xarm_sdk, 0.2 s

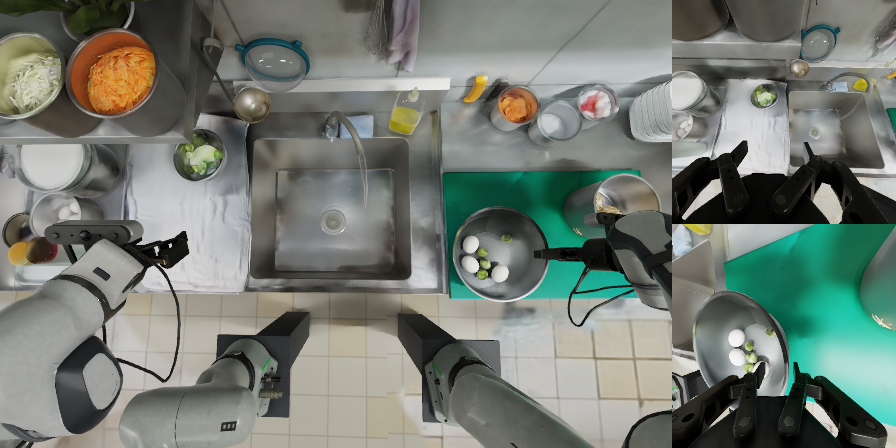R 327 -521 128, 1 38 -93, -1 -93 -38, 48. L 350 367 410, 50 -1 -87, 0 -100 1, 88. Camera 299 0 1018, 12 5 -99, 1 -100 -5
right.set_servo_cartesian([327.4, -521.0, 128.0, -157.8, -0.4, -0.7])
right.set_gripper_position(460)
left.set_servo_cartesian([349.8, 366.9, 409.8, 179.0, -29.7, 0.5])
left.set_gripper_position(850)

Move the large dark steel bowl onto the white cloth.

right.set_servo_cartesian([332.5, -521.1, 106.3, -158.0, 0.1, -0.1])
right.set_gripper_position(414)
